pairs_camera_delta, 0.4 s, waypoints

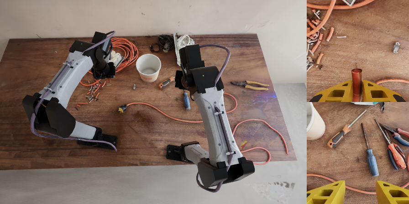R 136 -86 643, 8 -11 99, 99 14 -6, 33. L -218 -128 752, -1 17 98, 99 -10 2, 9. Camera 826, 0 -35 -94

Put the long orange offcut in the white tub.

R: position x=+0 y=+0 z=+0 rotation rx=+0.0 ry=-0.1 rz=+0.1 grip=+1 | L: position x=+134 y=-78 z=+30 rotation rx=+2.9 ry=-4.7 rz=-7.6 grip=-9
